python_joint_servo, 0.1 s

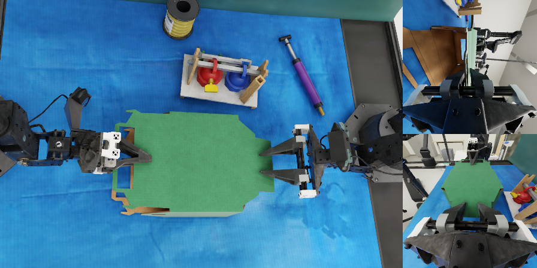R joints 27 1 70 34 -55 -11, -69 -131 113, 2 95 -31, 100 -3 0, 29. L joints -22 2 73 -23 -65 -84, -61 132 129, -2 -98 -21, 0 -21 98, 2. Camera -249 189 892, 29 -22 -93, -5 -98 21
right.servo_j([0.476, 0.020, 1.220, 0.588, -0.966, -0.188])
right.gripper.move(0.029)
left.servo_j([-0.387, 0.039, 1.278, -0.403, -1.126, -1.470])
left.gripper.move(0.002)

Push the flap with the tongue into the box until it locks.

right.servo_j([0.448, 0.144, 1.181, 0.523, -1.046, -0.117])
left.servo_j([-0.389, 0.043, 1.280, -0.409, -1.124, -1.471])
left.gripper.move(0.000)
